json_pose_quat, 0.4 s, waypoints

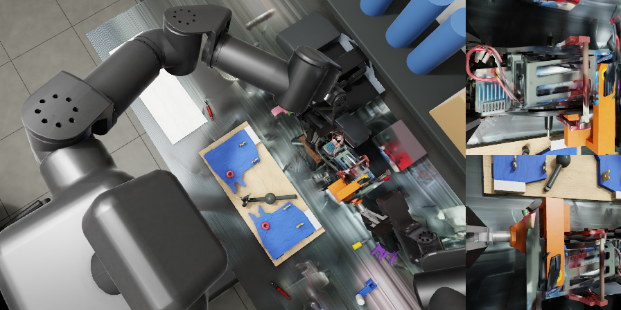R 455 -220 160, 2 41 -91, 100 0 2, 10. L 490 10 139, 0 -41 -91, -100 -1 0, 76. Camera 157 -29 1026, 10 16 -98, 84 -55 0
{"right": {"position": [0.455, -0.220, 0.160], "rotation": [0.142, -0.690, -0.693, -0.154], "gripper": 0.010}, "left": {"position": [0.490, 0.010, 0.139], "rotation": [0.147, 0.695, -0.688, 0.150], "gripper": 0.076}}

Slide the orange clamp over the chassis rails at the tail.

{"right": {"position": [0.467, -0.218, 0.160], "rotation": [0.141, -0.689, -0.694, -0.155], "gripper": 0.000}, "left": {"rotation": [0.148, 0.695, -0.688, 0.149], "gripper": 0.035}}
